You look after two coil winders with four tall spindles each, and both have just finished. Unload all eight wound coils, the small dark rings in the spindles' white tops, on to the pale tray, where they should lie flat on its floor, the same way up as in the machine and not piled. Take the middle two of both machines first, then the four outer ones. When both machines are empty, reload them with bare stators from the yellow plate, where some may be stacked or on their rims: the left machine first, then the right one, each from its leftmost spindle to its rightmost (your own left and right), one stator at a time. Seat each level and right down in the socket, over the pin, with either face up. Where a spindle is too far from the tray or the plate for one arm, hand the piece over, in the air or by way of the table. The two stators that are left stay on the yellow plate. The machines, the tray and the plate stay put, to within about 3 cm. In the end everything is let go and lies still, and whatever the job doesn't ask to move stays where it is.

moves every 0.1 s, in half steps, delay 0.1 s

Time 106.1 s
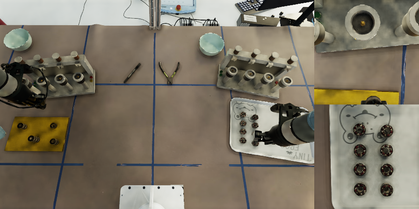C569 R605677276500600500598500481039 L377672314500600500600500505025

L474420656500486500490
L477452629500490500490
L481478604500494500490
L487500570
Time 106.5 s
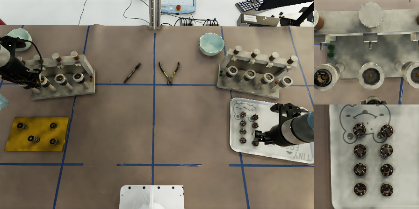C569 R605677276500600500598500481039 L374663333500600500599500510025

L492516544
L496520525
L499520514
L500514507
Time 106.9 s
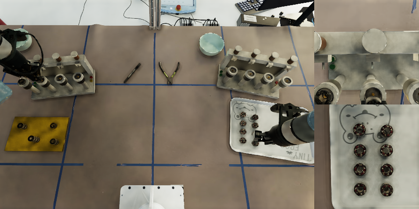C569 R605677276500600500598500481039 L373664339500600500599500511025

L500510503
L502506501
hold
hold
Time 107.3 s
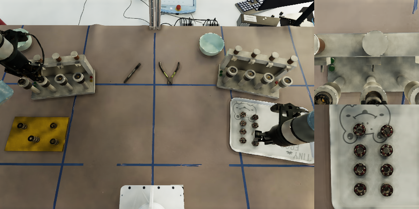C569 R605677276500600500598500481039 L373665340500600500599500511025

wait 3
L500502500
L500506500
L500508500
L500510500
L500512500
L500512500
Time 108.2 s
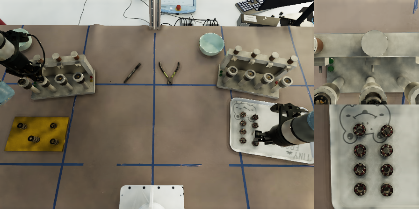C569 R605677276500600500598500481039 L373666340500600500599500511025

L499510502
L499510502
L499508502
L500508500
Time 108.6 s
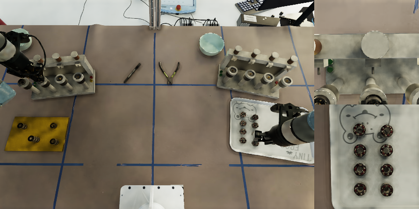C569 R605677276500600500598500481039 L373668340500600500599500511025

L500506500
hold
hold
hold
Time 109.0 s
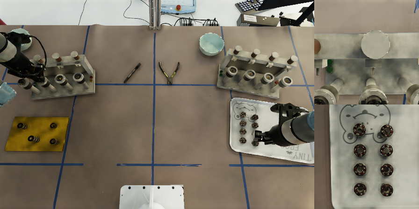C569 R605677276500600500598500481039 L373668340500600500599500511025

hold
L500500500498500499514
L500500500498500499514
L500494500498500499514
L498488499500500500514
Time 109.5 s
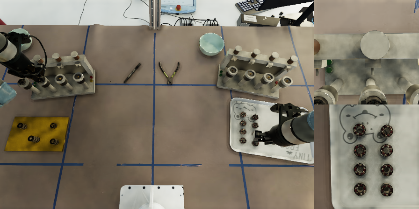C569 R605677276500600500598500481039 L373668340500600500599500511025

L497474498500498500514
L497460498
L487460477
L474466458500500500500
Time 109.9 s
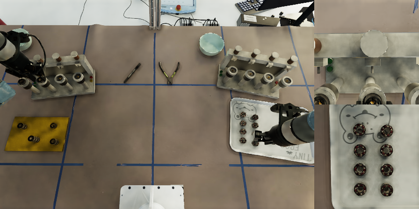C569 R605677276500600500598500481039 L373666340500600500599500512039

L454492419500504500500
L437514389500508500500
L423542363500510500500
L417564346500514500500
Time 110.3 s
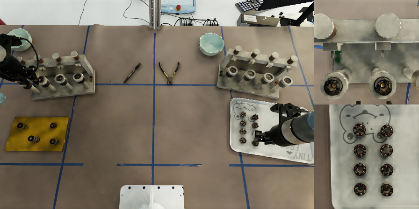C569 R605677276500600500598500481039 L369665332500600500599500511039

L413576338500514500500
L409584332500516500500
L411586336500514500500
L411586339500514500500
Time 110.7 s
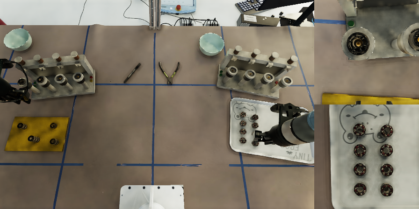C569 R605677276500600500598500481039 L358674313500600500600500505039

L424574359500510500500
L435564377500508500500
L449548406
L459538428
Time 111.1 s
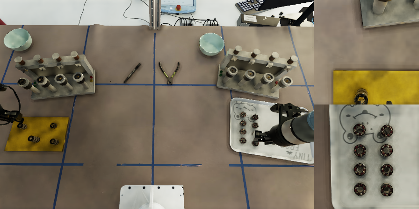C569 R605677276500600500598500481039 L349683296500600500600500500039

L471524453
L482514471
L488508483
L493504492
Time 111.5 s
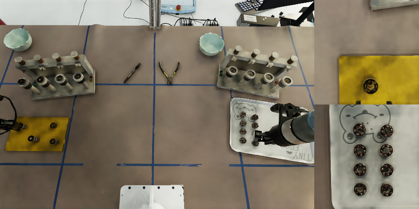C569 R605677276500600500598500481039 L346687289500600500600500499039

L495502496
L497500498
hold
hold
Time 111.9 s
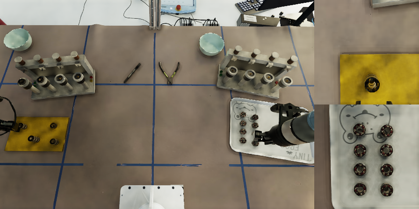C569 R605677276500600500598500481039 L345687289500600500600500499039

hold
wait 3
L500504513
L502512524
L502522537
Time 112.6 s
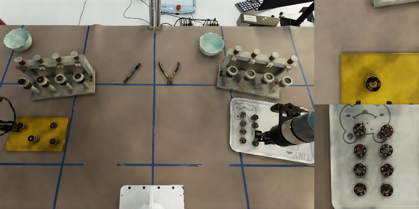C569 R605677276500600500598500481039 L345687289500600500600500499039

L500534546
L500538540
L500540530
L501532521
